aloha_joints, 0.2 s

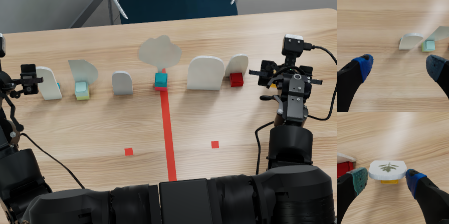R joints 29 14 11 49 8 3 -37, 427 -308 103, 65 -17 -74, -27 -96 -1, 47. L joints -28 -28 -14 74 -24 -22 66, 415 318 222, 67 -2 -74, -3 -100 0, 71. Camera -154 39 1120, 44 -5 -90, -11 -99 0
[-0.487, -0.482, -0.245, 1.297, -0.414, -0.378, 1.158, 0.76, 0.499, 0.239, 0.193, 0.862, 0.134, 0.044, -0.638, 0.51]

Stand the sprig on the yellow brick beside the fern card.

[-0.487, -0.482, -0.245, 1.297, -0.414, -0.378, 1.158, 0.77, 0.591, 0.267, 0.151, 0.674, 0.126, 0.128, -0.523, 0.03]
